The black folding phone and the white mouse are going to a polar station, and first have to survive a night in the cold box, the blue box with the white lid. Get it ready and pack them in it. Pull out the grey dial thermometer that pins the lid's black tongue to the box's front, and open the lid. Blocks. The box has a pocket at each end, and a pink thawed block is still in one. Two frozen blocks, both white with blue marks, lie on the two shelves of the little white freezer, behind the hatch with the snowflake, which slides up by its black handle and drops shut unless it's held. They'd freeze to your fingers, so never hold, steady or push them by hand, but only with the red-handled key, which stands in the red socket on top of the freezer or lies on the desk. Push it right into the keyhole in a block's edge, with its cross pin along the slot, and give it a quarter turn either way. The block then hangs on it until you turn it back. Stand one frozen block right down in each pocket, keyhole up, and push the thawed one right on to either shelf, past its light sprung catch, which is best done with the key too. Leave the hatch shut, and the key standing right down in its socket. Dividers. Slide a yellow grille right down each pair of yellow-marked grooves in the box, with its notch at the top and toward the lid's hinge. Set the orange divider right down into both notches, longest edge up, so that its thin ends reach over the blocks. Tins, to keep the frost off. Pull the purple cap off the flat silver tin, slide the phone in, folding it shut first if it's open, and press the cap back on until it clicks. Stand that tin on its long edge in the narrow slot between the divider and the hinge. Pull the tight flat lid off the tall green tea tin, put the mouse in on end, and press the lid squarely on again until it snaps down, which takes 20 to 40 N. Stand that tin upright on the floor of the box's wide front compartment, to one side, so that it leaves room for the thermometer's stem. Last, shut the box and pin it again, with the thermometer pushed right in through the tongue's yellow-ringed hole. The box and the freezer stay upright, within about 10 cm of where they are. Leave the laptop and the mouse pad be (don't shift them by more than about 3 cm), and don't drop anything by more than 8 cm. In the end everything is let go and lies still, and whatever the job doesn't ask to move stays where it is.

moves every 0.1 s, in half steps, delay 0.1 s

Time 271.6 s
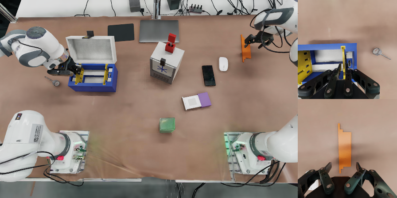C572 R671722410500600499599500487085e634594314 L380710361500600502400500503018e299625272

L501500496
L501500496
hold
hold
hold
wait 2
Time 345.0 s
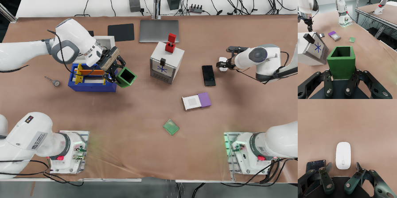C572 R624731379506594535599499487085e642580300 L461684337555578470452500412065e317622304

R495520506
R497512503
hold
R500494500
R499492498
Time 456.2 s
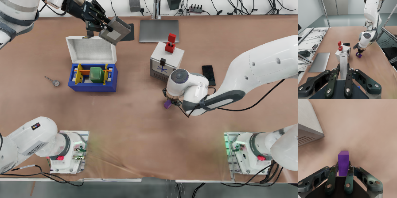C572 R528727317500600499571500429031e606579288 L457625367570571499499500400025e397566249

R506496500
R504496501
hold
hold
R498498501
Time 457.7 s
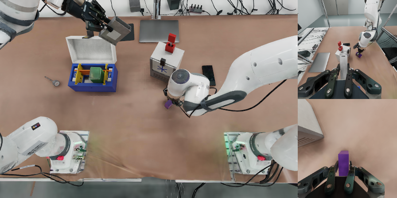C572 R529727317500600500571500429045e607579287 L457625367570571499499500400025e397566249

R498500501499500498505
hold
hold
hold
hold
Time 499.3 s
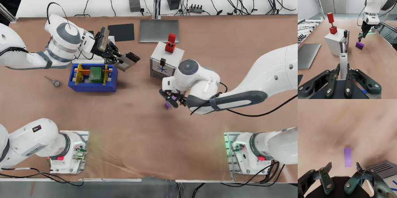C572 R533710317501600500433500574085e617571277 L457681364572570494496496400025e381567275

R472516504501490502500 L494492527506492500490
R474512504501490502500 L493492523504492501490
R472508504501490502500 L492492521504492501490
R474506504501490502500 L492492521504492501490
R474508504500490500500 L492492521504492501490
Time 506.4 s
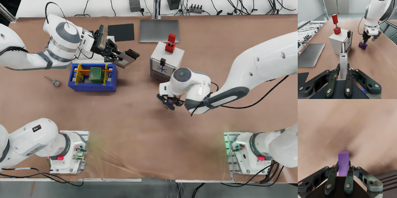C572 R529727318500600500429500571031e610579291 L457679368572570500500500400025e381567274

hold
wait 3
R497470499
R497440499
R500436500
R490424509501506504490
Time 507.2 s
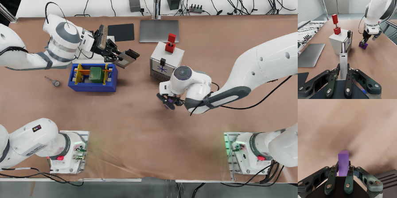C572 R529723317499600499429500571031e611578289 L457679368572570500500500400025e381567274

R481420514500514508490
R470416520499518511490
R478438515499514509490
R469440520497516511490
R458438526496520514490
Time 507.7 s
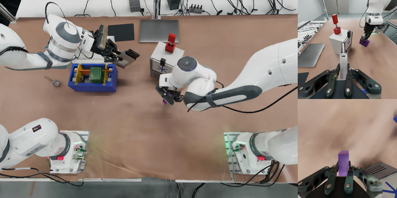C572 R525709320494600500436496577031e616572281 L457679368572570500500500400025e381567274

R447432531495524518490
R438426538494526523490
R435422539495528525490
R437428538497526524490
R437426540498526526490
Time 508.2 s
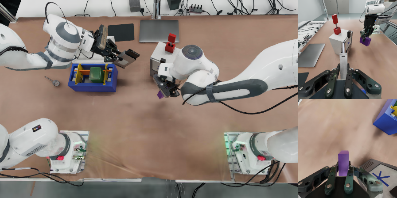C572 R518697324482598499450492586031e618570277 L457679368572570500500500400025e381567274

R438424542496528528490
R443428541496526526490
R449422545496524526490
R452418546496524528490
R454416548496522528490
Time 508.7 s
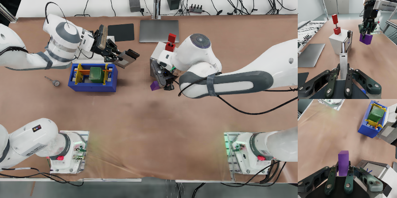C572 R509685330467594500467488594031e619569274 L457679368572570500500500400025e381567274

R460412552497522530490
R463408556497520530490
R466406559497520530490
R466406565495522531490
R465408569495522533490
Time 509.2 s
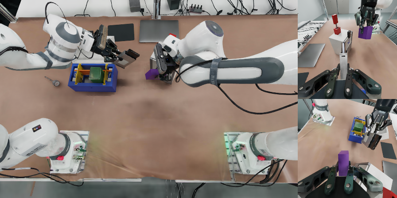C572 R503671338450587503483486598031e621568270 L457679368572570500500500400025e381567274

R465412569495522531490
R464424578493522531490
R460434588494524533490
R461446585493522531490
R454468588492520530490
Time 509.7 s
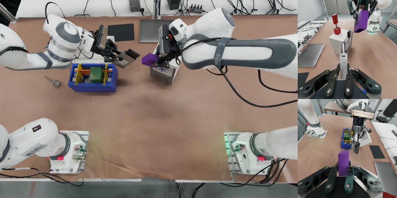C572 R500658348438578509498487599031e622567269 L457679368572570500500500400025e381567274

R445486586490518528490
R441500585490516528490
R444506576489514524490
R443514560491508519490
R445516544494506514490
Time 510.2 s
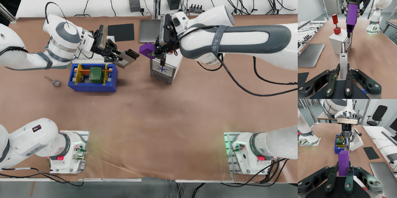C572 R497655360430570516512490599031e621570277 L457679368572570500500500400025e381567274

R446514534495502512490
R450514528497502509490
R455514531499502509490
R460516533498502507490
R463518535498500507490
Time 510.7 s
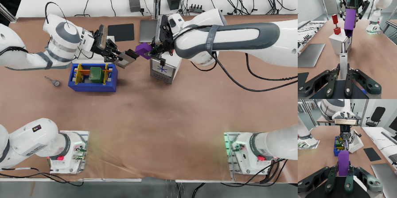C572 R492657361428567516514492599031e620572283 L457679368572570500500500400025e381567274

R463520537
R467516535
R471514534
R473510534
R475508533
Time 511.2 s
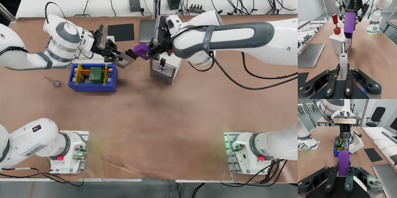C572 R490659362427567515514493599031e619574286 L457679368572570500500500400025e381567274

R477508532
R477508532
R479510527
R485514519
R490514509
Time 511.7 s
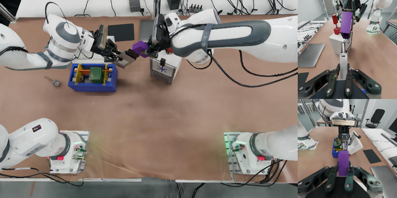C572 R488658365426566516513491599031e619575288 L457679368572570500500500400025e381567274

R496510501
hold
R503496495
R505492494
R505494494
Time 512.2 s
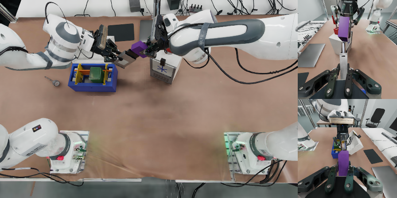C572 R486661366425565515514494599031e618577292 L457679368572570500500500400025e381567274

R507494496
R507496496
R507496496
R507496496
R507496496
R507498496
R507502496
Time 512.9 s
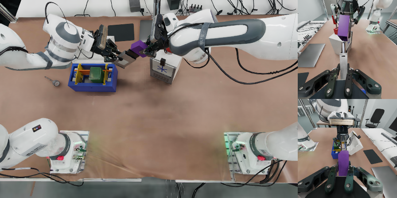C572 R486660367425565515514493599031e618577291 L457679368572570500500500400025e381567274

R507504496
R507506496
R506504498
R504502501
hold
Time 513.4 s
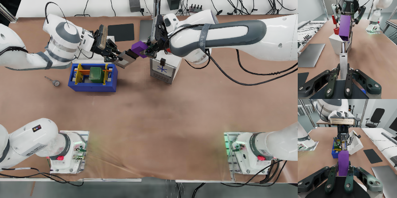C572 R487660366426566515514493599031e618577291 L457679368572570500500500400025e381567274

hold
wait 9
R492500502
R487502506502498499490
R483506505
R477510507
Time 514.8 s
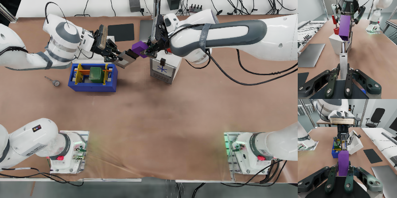C572 R487660366426566515514493599031e618576290 L457679368572570500500500400025e381567274

R471518509
R466524513
R461530516
R456532520
R457532524
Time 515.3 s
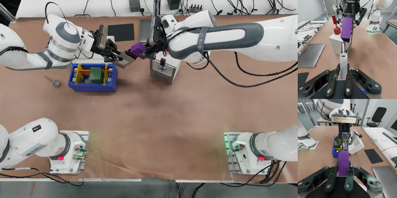C572 R485661364427567514512492599031e617577291 L457679368572570500500500400025e381567274

R458532526
R460530525
R463528522
R464526518
R464528513
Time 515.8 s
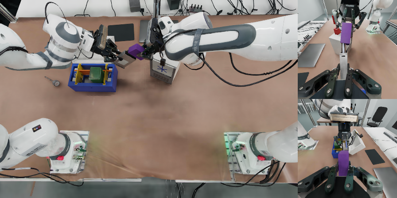C572 R482664365427567514512493599031e615579293 L457679368572570500501500400025e381567274

R469526514
R471524515
R476520516
R476520518
R476518518
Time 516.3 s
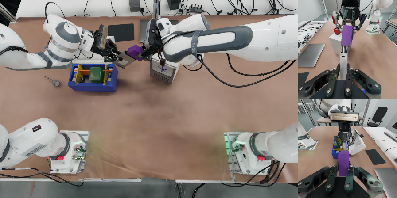C572 R481665364427567514512493599031e614580294 L457679368572570500500500400025e381567274

R476518518
R479518515
R485516511
R492510507
R497502505
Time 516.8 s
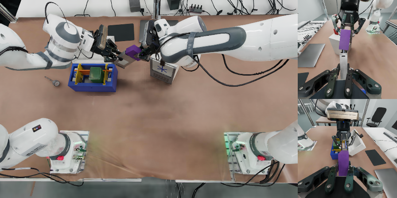C572 R478667366426566515513493599031e612582296 L457679368572570500500500400025e381567274

R503498501
R506496498
R505496496
R505496496
R505496496
R505496496
R505496496
R505496496
R505496496
R505496490
R505496484504500499490
R503502482
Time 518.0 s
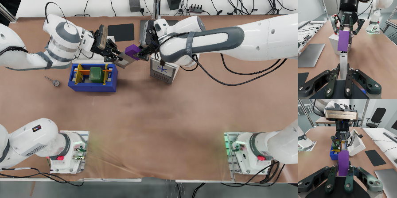C572 R477667367426565515513492599031e611583297 L457679368572570500500500400025e381567274

R499508484
R498510486
R498510492
R496508499
R495506506
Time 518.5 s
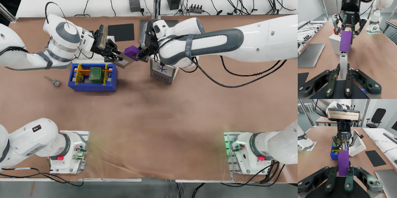C572 R476667365426565516513491599031e611583297 L457679367572570500500500400025e381567274

R492506509
R489504512498502501490
R487506512494504500490
R485508511488506502490
R483514507483500499490
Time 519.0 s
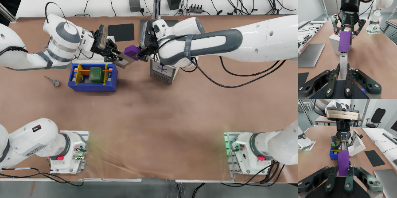C572 R476667367426566516514491599031e610583296 L457679368572570500500500400025e381567274

R482520503480494496490
R478524503480486498490
R474526504483482499490
R463530507487486504490
R452536507489488505490
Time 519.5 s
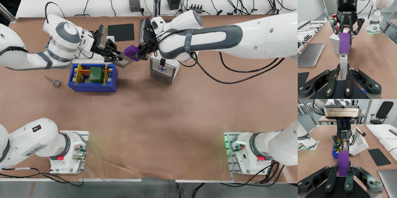C572 R476668367428569507508498600031e609584297 L456679368572570501501500400025e381567274

R441540506492492507490
R434540504494494506490 L507496496
R439538500494496506490 L511492495
R447532498492496502490 L510492497
R458520500494498502490 L504496501
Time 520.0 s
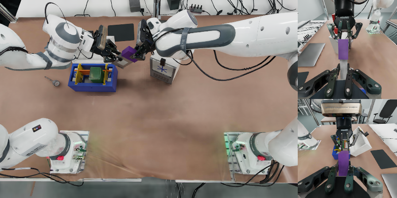C572 R472672367427569503505500600031e607588301 L456680367571570500501500400025e381567274

R473508500 L504496501
R482506497494500500490 L508496500
R489504497 L508496498
R492502496 L508496498
R499500496 L508496498
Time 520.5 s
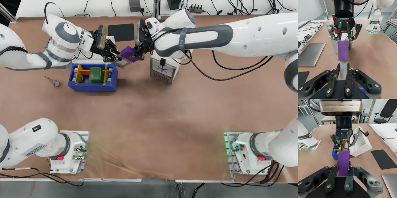C572 R471672368428569503504500600031e606589301 L456680368571570501501500400025e381567274

R505498494 L508496498
R507496496493500498490 L508498498
R506498494 L505498496
R505500494 L503502495
R502502493 L501504496
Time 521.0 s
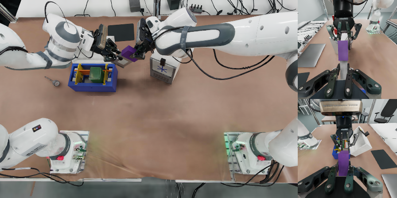C572 R472671368428570502504501600031e607589301 L457679368572570501500501400025e381567274

R500504494 L499504496
R501504496 L499504496
R501504496 L499504496
R501504496 L499504496
R499504496 L497504499
hold
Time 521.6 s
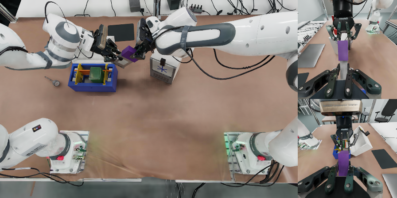C572 R472672367428570501503502600031e607589301 L457679368572570500500500400025e381567274

hold
hold
hold
hold
R500500500500500500527
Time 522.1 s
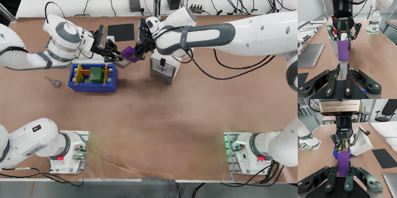C572 R472672367429570500504503600031e607589301 L457679367572570500500500400025e381567274

R502498499500500500527
R502498499500500500527 L497500503
R502498499502498499520 L495502504
R502498499504496499508 L490502507
L488502508
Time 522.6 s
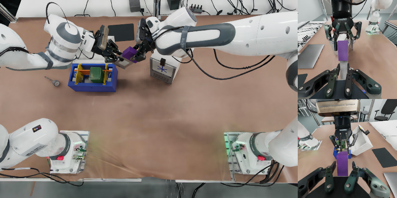C572 R472672367429570500505505600059e607589301 L458679366572569499499499400025e381567274

L488502508
L490502507
L491502505
L492502502
L496502501
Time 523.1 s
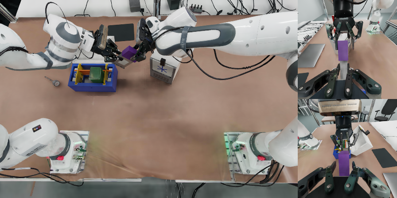C572 R472672367429570501504504600059e607589301 L457679368572569500501500400025e381567274

hold
hold
hold
hold
hold
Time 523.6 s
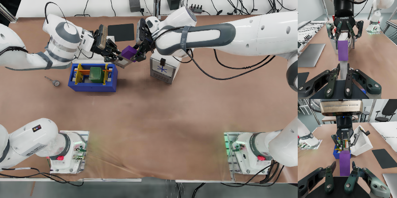C572 R472671367429570500503503600059e607588301 L457679368572569501501500400025e381567274

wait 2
R523480501
R544458501
R556448499
R567436494
R569430485
R564436482
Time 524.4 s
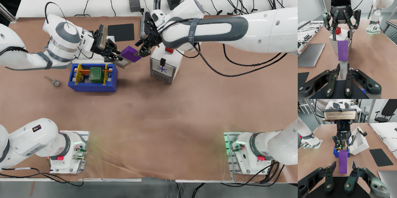C572 R479664369430571501503502600059e612583297 L456679368572570500501500400025e381567274

R561422481 L468476510496502516490
R561408481 L434452518495502531490
R555402483 L420438525493502538490
R552402486 L418428527495500539490
R544416486 L431436519496498535490
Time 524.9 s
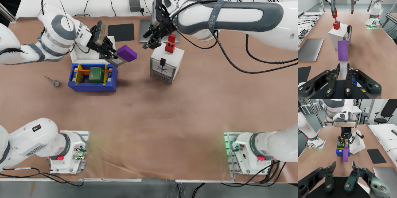C572 R490647369430571500502502600059e619575288 L448677370561579496498497400025e382566272

R527448487 L430450511495500539490
R513476488497504505500 L423460507495500544490
R501496489495504506500 L411470509493502546490
R495504491495504506500 L405476511493502546490
R494504494495502506500 L428480510495500533490
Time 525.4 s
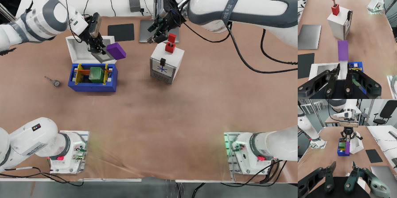C572 R495639368430572501502501600059e621571281 L432671372535593492497493400025e384566268

R494500495497502505500 L430486511497500530490
R496498499 L426494512495502533490
R496498501 L435498512496502528490
R497498503 L434504518494502529490
L431512521493500531490
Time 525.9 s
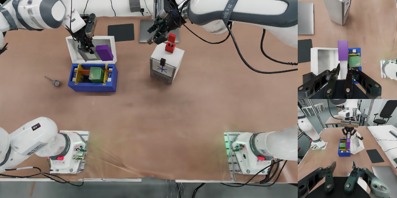C572 R495639367429570500503503600059e622571281 L416671373511599490497491400025e383566269

L446512521491500526490
L456524520492500521490
L467530516491500519490
L472534511493500517490
L488526508493502513490
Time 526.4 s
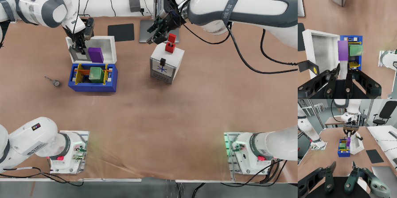C572 R495639367429570500503503600059e622571281 L403675374492599487499487401025e378567275

L499524504495502506490
L507520502
L508518500
L508516500
L508518498
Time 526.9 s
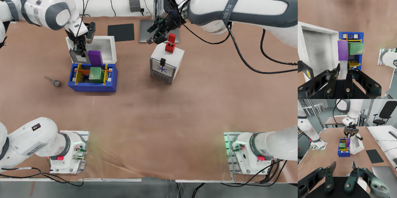C572 R495639367429570500503503600059e622571281 L401681374489598484500484401025e375569280

L508520498
L506524498
L506524498
L506520500
L507514502
